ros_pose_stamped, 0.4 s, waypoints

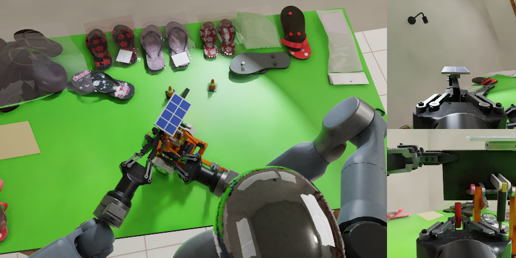R 416 116 133, 62 79 0, 79 -62 0, 12. L 409 125 247, 79 -62 0, -57 -73 -39, 12. Camera -38 104 1206, 43 -8 -90, -18 -98 0
right_pose: {position: {x: 0.4160, y: 0.1163, z: 0.1331}, orientation: {x: -0.636, y: -0.308, z: -0.636, w: 0.309}}
right_gripper: {position: 0.0117}
left_pose: {position: {x: 0.4090, y: 0.1248, z: 0.2473}, orientation: {x: 0.609, y: -0.358, z: 0.702, w: 0.095}}
left_gripper: {position: 0.0121}

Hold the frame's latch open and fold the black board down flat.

right_pose: {position: {x: 0.4141, y: 0.1182, z: 0.1331}, orientation: {x: -0.636, y: -0.310, z: -0.634, w: 0.312}}
right_gripper: {position: 0.0000}
left_pose: {position: {x: 0.3955, y: 0.1075, z: 0.2427}, orientation: {x: 0.535, y: -0.460, z: 0.708, w: -0.035}}
left_gripper: {position: 0.0000}
